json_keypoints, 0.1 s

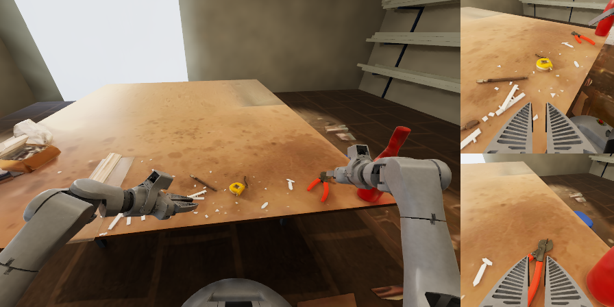R 487 -406 97, 76 -10 -64, -13 -99 0, 31. L 357 166 72, 54 -55 -64, -71 -70 0, 25. Base. Camera -113 26 598, 84 0 -55, 0 -100 0
{"right": {"points": [395.0, -393.8, 173.9, 490.1, -381.1, 97.4, 483.5, -431.2, 97.5]}, "left": {"points": [292.7, 231.8, 149.4, 341.2, 150.2, 72.5, 373.4, 182.1, 72.4]}, "base": [0.0, 0.0, 0.000]}

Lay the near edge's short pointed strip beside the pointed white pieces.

{"right": {"points": [394.3, -394.1, 173.1, 489.3, -380.7, 96.4, 482.4, -432.5, 96.6]}, "left": {"points": [292.8, 231.8, 149.3, 341.4, 150.4, 72.4, 373.4, 182.1, 72.3]}, "base": [0.0, 0.1, 0.000]}
